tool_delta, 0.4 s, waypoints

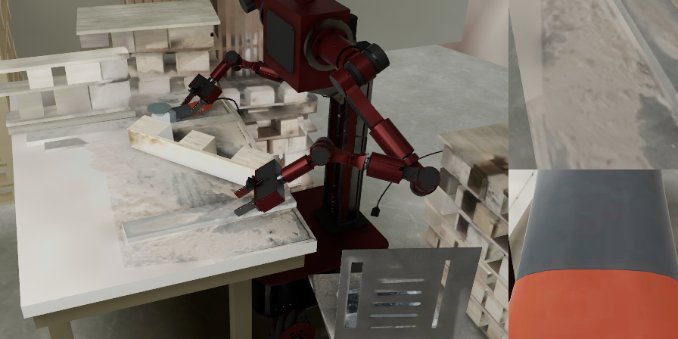R -281 1235 2427, -65 63 -42, -54 1 84, 74. L -43 1099 1540, -81 59 3, -1 -7 100, 77. Camera 1270, 0 54 84, 100 0 0

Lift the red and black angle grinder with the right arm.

R492499509499500501499 L510493483490494504498
